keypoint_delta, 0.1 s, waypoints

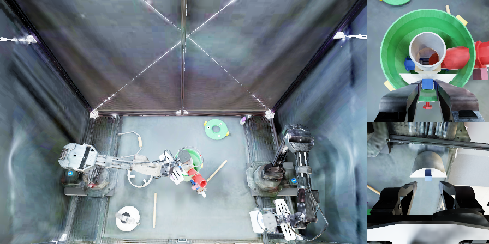R 403 1023 27, -25 97 -2, 9 1 -100, 38. L -8 1008 261, 40 88 27, 55 0 -83, 14. Camera 1228, 1 89 45, 100 -1 0

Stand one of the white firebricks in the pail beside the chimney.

R500500500500500503501500495 L500501500504501492494500507
